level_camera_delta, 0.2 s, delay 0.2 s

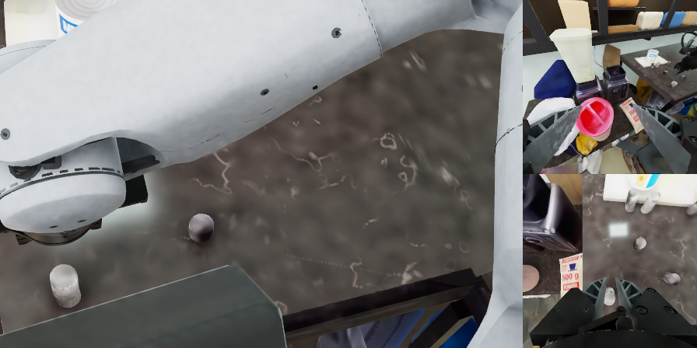R -94 629 353, -7 95 29, 95 -2 30, 13. L -456 488 90, 2 58 82, 100 0 -2, 83. Camera 692, 11 82 56, 99 -13 0

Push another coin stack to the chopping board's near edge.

R521488430497504501499
